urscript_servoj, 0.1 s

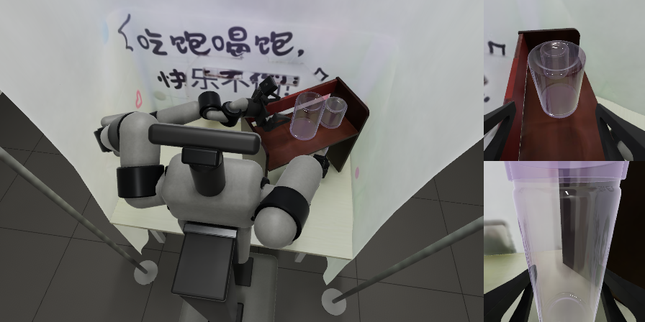R joints 22 -5 25 -77 -1 -36 -21, 461 -315 81, 99 -14 2, -14 -99 -1, 63. L joints -34 39 -53 -137 47 35 6, 377 -134 422, 39 -86 -34, -91 -40 -3, 89. Camera -276 -96 1112, 54 7 -84, 14 -99 0
servoj([0.3826, -0.0876, 0.4315, -1.3466, -0.0102, -0.6238, -0.3608]) # right
rq_move(75) # right
servoj([-0.5980, 0.6739, -0.9330, -2.3977, 0.8210, 0.6040, 0.1132]) # left
rq_move(3) # left

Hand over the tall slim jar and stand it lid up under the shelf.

rq_move(0) # right
rq_move(0) # left
